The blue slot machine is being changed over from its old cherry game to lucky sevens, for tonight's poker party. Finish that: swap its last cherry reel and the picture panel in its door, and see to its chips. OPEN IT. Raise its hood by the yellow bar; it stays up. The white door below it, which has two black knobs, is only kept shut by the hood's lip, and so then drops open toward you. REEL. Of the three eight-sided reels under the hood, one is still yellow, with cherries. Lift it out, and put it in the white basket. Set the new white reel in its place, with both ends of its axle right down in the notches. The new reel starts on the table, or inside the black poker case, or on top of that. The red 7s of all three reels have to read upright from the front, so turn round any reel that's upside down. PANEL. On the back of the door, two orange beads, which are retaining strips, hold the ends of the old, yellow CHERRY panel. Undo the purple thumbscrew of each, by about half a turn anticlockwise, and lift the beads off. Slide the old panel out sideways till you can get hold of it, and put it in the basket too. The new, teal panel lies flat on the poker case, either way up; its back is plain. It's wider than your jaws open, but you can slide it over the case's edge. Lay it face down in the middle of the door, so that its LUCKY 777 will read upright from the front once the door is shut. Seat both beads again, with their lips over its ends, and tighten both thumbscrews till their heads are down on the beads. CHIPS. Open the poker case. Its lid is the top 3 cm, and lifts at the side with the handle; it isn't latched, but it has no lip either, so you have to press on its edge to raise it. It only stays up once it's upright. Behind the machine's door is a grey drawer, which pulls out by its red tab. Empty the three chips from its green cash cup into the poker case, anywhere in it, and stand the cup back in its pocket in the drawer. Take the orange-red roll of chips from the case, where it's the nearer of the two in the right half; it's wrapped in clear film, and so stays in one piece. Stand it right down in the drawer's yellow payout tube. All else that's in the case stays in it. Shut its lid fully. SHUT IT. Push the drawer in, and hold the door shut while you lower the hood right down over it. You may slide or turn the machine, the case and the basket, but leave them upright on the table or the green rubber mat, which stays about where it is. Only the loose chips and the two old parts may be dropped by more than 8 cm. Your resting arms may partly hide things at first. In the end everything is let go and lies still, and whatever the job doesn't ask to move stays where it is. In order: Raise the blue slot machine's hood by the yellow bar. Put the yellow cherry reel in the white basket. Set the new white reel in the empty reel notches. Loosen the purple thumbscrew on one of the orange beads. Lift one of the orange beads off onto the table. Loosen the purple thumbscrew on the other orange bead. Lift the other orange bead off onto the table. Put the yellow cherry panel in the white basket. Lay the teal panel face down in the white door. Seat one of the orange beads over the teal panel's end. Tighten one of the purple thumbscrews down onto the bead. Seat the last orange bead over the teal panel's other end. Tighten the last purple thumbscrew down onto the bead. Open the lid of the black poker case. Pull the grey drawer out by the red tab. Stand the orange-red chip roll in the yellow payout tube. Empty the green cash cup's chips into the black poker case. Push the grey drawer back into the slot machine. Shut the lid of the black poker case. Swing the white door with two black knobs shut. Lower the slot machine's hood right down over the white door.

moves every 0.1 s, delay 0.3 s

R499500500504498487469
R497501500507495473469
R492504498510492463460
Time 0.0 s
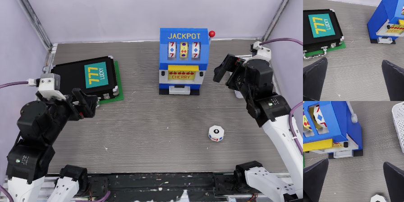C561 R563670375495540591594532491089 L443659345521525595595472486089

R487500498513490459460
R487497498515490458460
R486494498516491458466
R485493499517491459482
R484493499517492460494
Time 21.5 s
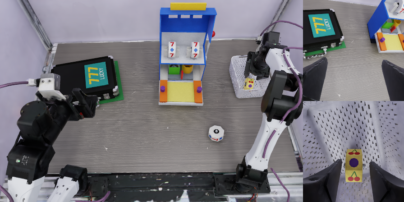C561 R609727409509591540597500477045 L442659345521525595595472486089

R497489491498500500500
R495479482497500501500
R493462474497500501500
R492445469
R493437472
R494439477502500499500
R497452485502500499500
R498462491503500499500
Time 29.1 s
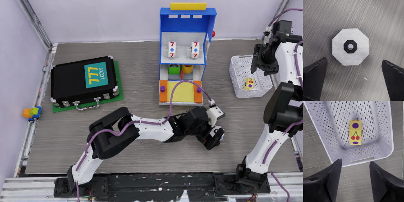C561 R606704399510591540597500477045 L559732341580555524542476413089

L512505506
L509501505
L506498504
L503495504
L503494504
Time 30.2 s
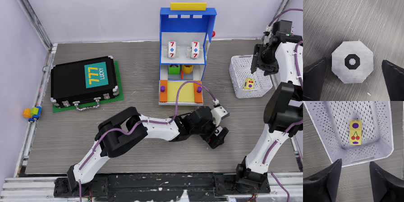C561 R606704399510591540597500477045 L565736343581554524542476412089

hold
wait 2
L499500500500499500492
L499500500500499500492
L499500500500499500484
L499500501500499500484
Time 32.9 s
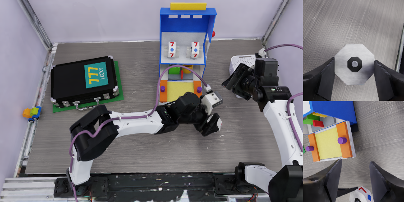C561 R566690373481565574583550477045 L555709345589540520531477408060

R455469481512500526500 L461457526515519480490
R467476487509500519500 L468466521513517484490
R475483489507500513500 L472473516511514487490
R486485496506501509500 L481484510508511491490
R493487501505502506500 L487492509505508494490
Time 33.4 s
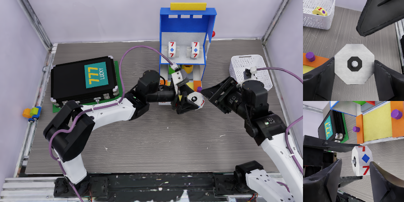C561 R544681359458543580562578491045 L537690361599511511513486402060

R499488504504503505500 L493499505502506497490
R499489504504503504500 L498503501500504499490
R499490503504502503500 L500503499500503500490
R499490503504502503500 L501502498500503500490
R498491502503501503500 L501503498
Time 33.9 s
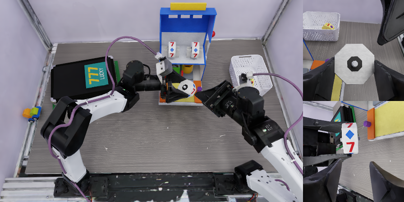C561 R539680356455538580557582494045 L530683367600500505505493400060

R498493501502501502500 L501503498
R499497501 L501503499
L501503500
hold
hold
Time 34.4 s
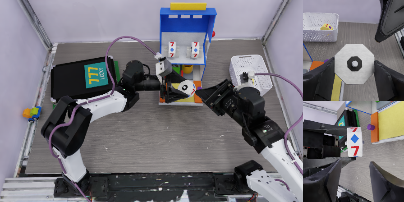C561 R539677357455535582555583495045 L530683366600500503503494400060

L500498501
L500498502
L500499501
hold
hold
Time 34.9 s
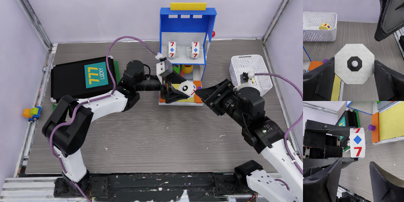C561 R539677357455534583555584495045 L530684366600500502502493400060

hold
L499502500
R499496507508501501500 L499502501
R498493515515502501500
R494499521513502501500
R490501523509501500500
R489500521506499499500
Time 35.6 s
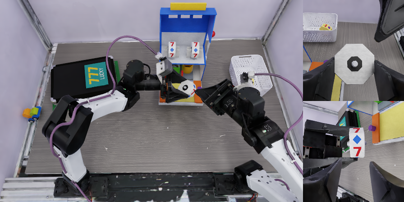C561 R539677358455532584554584496045 L530683367600500502502494400060

R489508519502499498500
R493505511
R496501505
R498496501504499499500
R498497500503499499500
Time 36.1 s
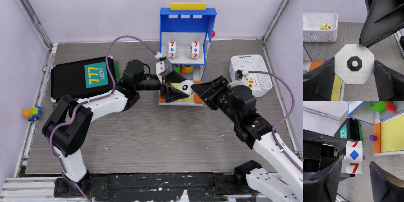C561 R536681365457529586554584499045 L530683367600500502502494400060

R498499499
hold
hold
hold
hold
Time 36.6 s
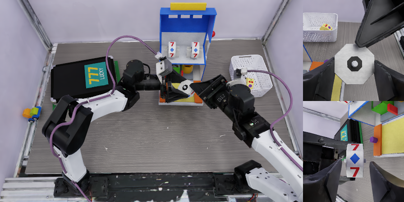C561 R536680366457527586553585500045 L530683367600500502502494400060

R500499500500500499460
R500500500500500500460
R500500500500500500468
R500500500500500500474
R500500500500500500474
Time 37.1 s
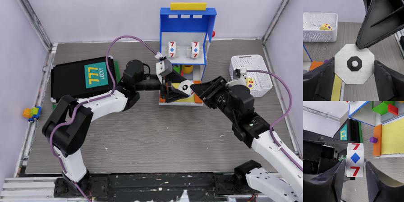C561 R535680366456526586555584502030 L530683367600500502502494400060

R500500500500500500474
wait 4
L500501499500500500518
L500501499500500500518
L500501499500500500516
hold
hold
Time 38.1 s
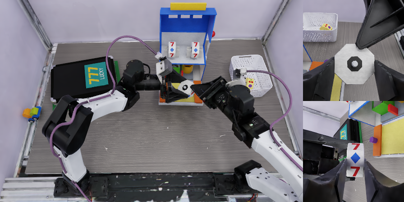C561 R535680366456526586555584502027 L530683367600500502502494400069

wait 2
L489501497500501500500
L478501495500503500500
L468499496501502500500
L463490496503502499500
L469481495505501497500
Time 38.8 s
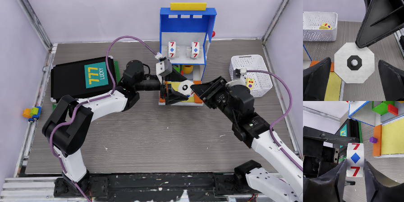C561 R535680366456526586555584502027 L530684367600500502502493400077

L476479494506502497500
L487484494505502498500
L493487494504502498500
L497489494504502498500
L497489494504502498500
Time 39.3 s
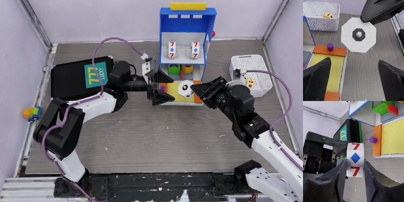C561 R535680366456526586555584502027 L518687368600502504505490401077

L498487494505502498500
L498487495505502498500
L498487496505502498500
L498491497504501499500
L499496499
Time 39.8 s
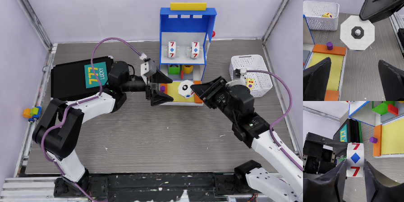C561 R535680366456526586555584502027 L517687367600502503504490401077

hold
L500501502
L500502501
L500502501
L500502501
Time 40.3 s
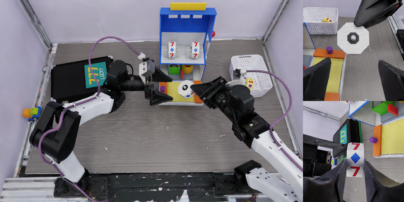C561 R535680366456526586555584502027 L516683366600500502502494400077

L500502501
L500502501
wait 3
L488507501494491504500
L475513501490482508500
L453516493485471512500
L438512486484464514500
R505497509504505487490 L429510480483461515500
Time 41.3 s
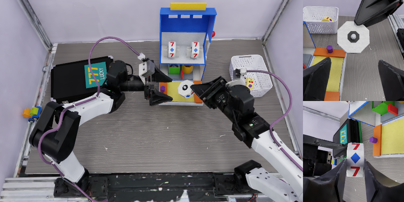C561 R535680366456526586555584502027 L515685366600502504504492400077

R510495518508511475490 L425513479482460516500
R508486524511513464490 L424520478480460518500
R506475528514514460490 L422528477478460519500
R505471528514514458490 L421530475477460521500
R506473527513515457490 L419529473478460521500
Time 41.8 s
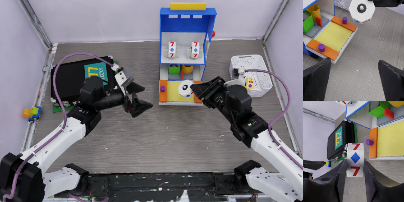C561 R535680368462528588563577503027 L491682357589516543545483412077

R506472526512515456490 L420523472479461522500
R505472526511515456490 L420509473483461521500
R502473525509514458490 L426498476487464519500
R499473524508513461490 L431498477489467517500
R500478525506510470490 L442498481491472514500
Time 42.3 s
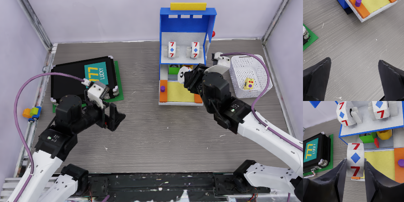C561 R530672377484525596591540505027 L463686346556542572582485445077

R500481527505507478490 L452495484493476511500
R504487526503505488490 L467491490497483507500
R505489526502504494490 L477488495499487504500
R506490519502503498490 L486489498501492501500
R507490513502503499490 L492489501502494500500
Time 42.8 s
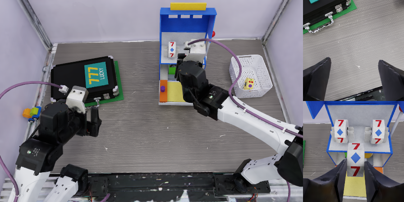C561 R525667385500520598600505499027 L443685339524556579596497474077

R504490508 L496489502502496499500
R502490506 L499488503503497499500
R503491506 L499488503503497499500
R503491506 L499488504503498499500
R503492505 L500489504503498499500
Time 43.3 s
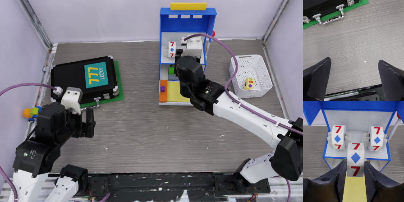C561 R525667389503519598600500497027 L437685336514559579598500483077

R502496504 L500494503
R501499502 L501498503
L501500502
L501500502
hold
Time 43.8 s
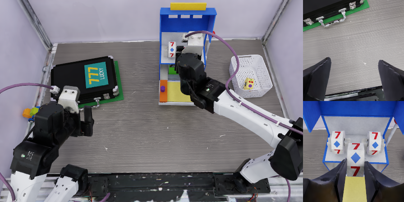C561 R526664391504518598600500496027 L436682337512557581599500485077

hold
hold
hold
hold
hold
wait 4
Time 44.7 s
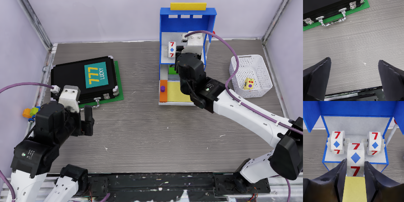C561 R526664391504518598600500496027 L437682337512557581599500486077

R499502508500499500490
R497502516500498501490
R497504523
R496505526
R496503525
R496501525502498501490
R497499523
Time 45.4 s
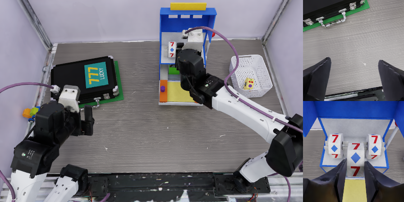C561 R527666396505519598600499496027 L437682337512557581599500486077

R497499522502499501490
R499499515
R499498509
R499497503
R499496502
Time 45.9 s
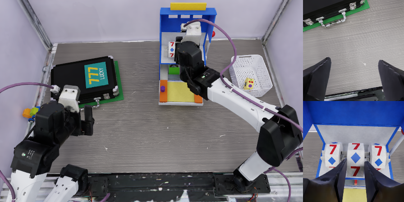C561 R527668405504520598600499496028 L437682337512557581599500486077

R499496502
R499496501
R499497501
R499498500
hold
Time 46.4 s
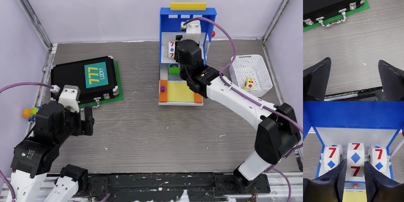C561 R527668406504520598600499496028 L437682337512557581599500486077

hold
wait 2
R499505506501500501490
R499509512502501502490
R499515512
R499520509
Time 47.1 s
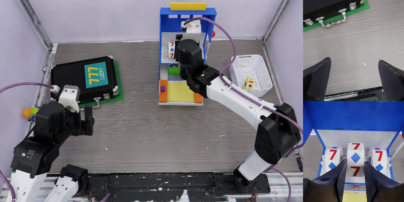C561 R526668406504518598600500496028 L437682337512557581599500486077

R499522502499500499490
R499525498
R499523498497499498490
R499521498497499498490
R499517498497499498490
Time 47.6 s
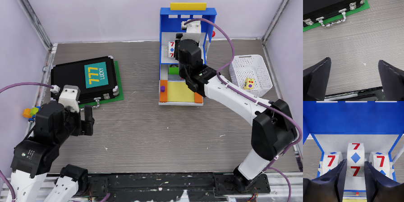C561 R527670410505516599600502495027 L437682337512557581599500486077

R499516497497499499490
R499516497497499499490
R500516497497500499490
R500514498497500499490
R499508499
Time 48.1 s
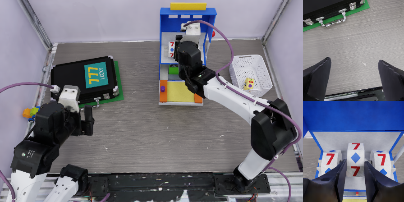C561 R527671410505516599600501495027 L437682337512557581599500486077

R499504499
R499504499
R499504499
R500504499
R501503500
R501503500
R500503500
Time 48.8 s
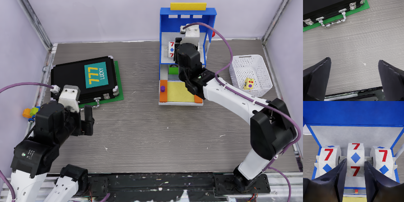C561 R527674409504517598600500496027 L437682337512557581599500486077

R500503499
R500503500
R501503500
R501503500
R501503500
R500503500
R500503500
R500502500
R501502500499500499514
R501502500499500499511
R501502500499500499510
R500497499
R501490498503500501500
R501488499503500502500
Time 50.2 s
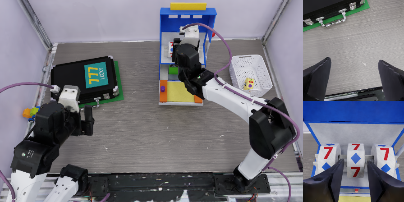C561 R527676409505519598600500495038 L437682337512557581599500486077

R501488490503501502500
R501486481503501502500
R501485471503502502500
R499483465503502503500
R498484463502501502500
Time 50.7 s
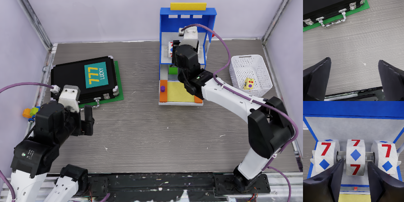C561 R527679409505521598600498495038 L437682337512557581599500486077

R500488463
R500491470501501501500
R499493476501500501500
R500495485
R501498491
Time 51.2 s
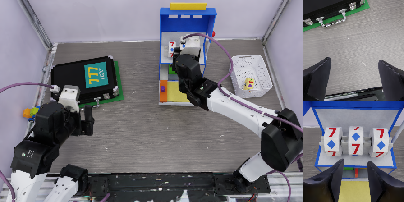C561 R526674397505519598600500495038 L437682337512557581599500486077

R501498495
R500498496
R500497496
R500497496
R500497496
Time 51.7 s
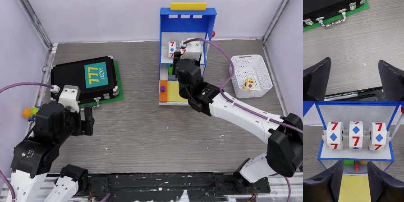C561 R526673393504518598600500496038 L437682337512557581599500486077

R500497497
hold
hold
hold
hold
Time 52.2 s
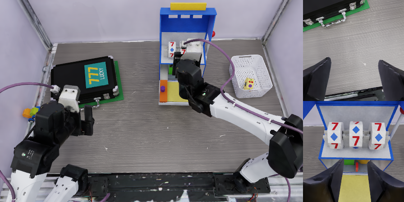C561 R526673392504518598600500495038 L437682337512557581599500486077

R511517491494510503500
R523532482489520505500
R532546471484529507500
R538552464483534508500
R538551471482536509500
R536548480482536509500
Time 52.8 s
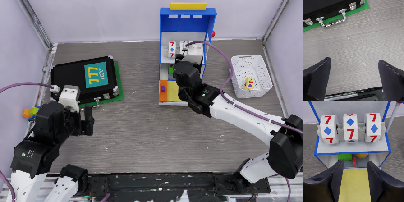C561 R529677389513524596599503486038 L437682337512557581599500486077

R534547494482534507500
R535547503482533506500
R535541510484530504500
R530535513486525505500
R521525511489518503500
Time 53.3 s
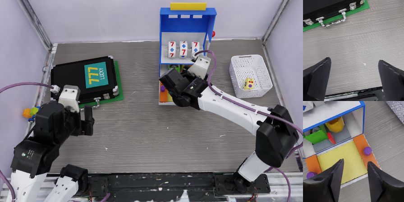C561 R538695382542547578587506450038 L437682337512557581599500486077

R515517510492513502500
R509510507494508501500
R506506503496504501500
R506504501496503500500
R505502501497502500500
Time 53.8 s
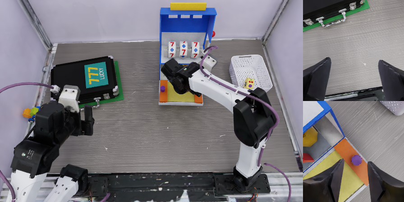C561 R547706387558557558570502429038 L437682337512557581599500486077

R505502502497502499500
R505502502497502499500
R505501502
R503503501
R501502500
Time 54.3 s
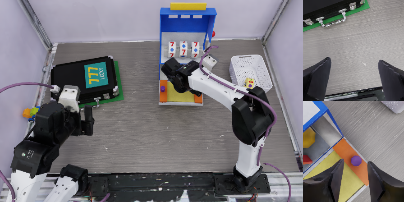C561 R547707387558558556569501428038 L437682337512557581599500486077

hold
hold
hold
hold
R498506502502500501500
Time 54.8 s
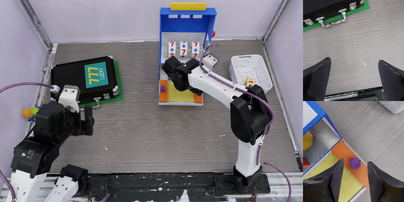C561 R548707388560559554568499427038 L437682337512557581599500486077

R497512504502500502500
R498519502
R499525500
R502529497
R502527496498500499500
R502519497
R501513499
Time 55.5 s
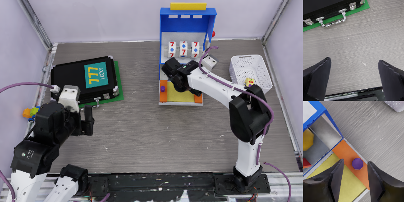C561 R548710388559559555568501426038 L437682337512557581599500486077

R502509498
R502508497
R503509497
R503509497
R502507497
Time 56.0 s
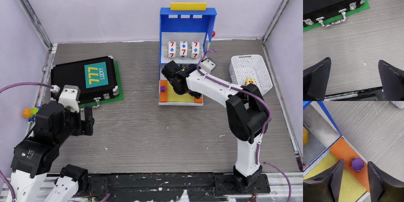C561 R547714388559559555568500426038 L437682337512557581599500486077

R501503499
hold
hold
hold
hold
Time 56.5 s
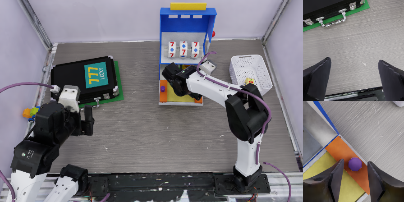C561 R548716388559560554568499426038 L437682337512557581599500486077

R501500500500500500492
R501500500500500500492
R501500500500500500484
R500499500500500500484
R499499500500500500484
R500499499500500500487
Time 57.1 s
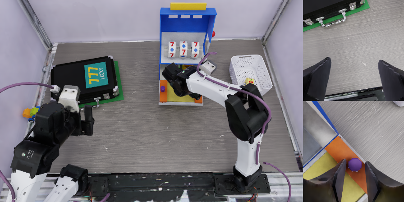C561 R548716388559560554568499426031 L437682337512557581599500486077

R500499499500500500492
R500499499500500500492
R497498503500494500492
R494498506500488499490
R494498507500485500490
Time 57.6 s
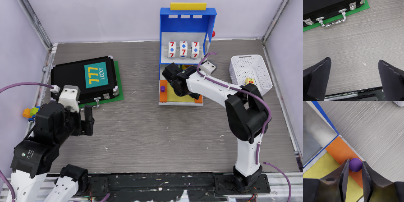C561 R548716388559560554568500426020 L437682337512557581599500486077

R494497507501484500490
R494497506501484501490
R494497506501484501490
R494497506500483501490
R494497506500483501490
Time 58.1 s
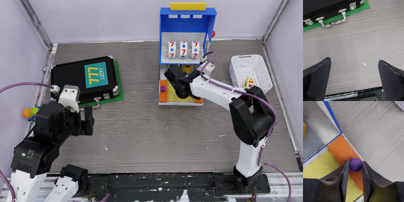C561 R548716388554559561575499434020 L437682337512557581599500486077

R493497506500483501490
R493497506500483501490
R493497506500483501490
R493497506501482501490
R492497506501481501490
